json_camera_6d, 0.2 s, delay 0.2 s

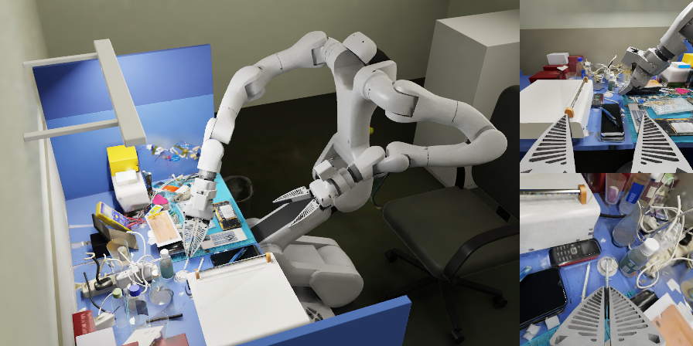R -223 254 1741, -22 98 1, -97 -22 -4, 4. L 76 130 1699, -86 50 -4, -34 -52 78, 119. Camera 1228, 0 -83 -56
{"right": {"position": [-0.223, 0.254, 1.741], "rotation": [0.039, 0.015, -0.999, -0.975, -0.219, -0.042], "gripper": 0.004}, "left": {"position": [0.076, 0.130, 1.699], "rotation": [-0.372, -0.692, -0.618, -0.337, -0.520, 0.785], "gripper": 0.119}}

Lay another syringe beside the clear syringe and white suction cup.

{"right": {"position": [-0.221, 0.265, 1.748], "rotation": [0.045, 0.015, -0.999, -0.976, -0.214, -0.048], "gripper": 0.017}, "left": {"position": [0.076, 0.130, 1.699], "rotation": [-0.372, -0.692, -0.618, -0.337, -0.520, 0.785], "gripper": 0.119}}
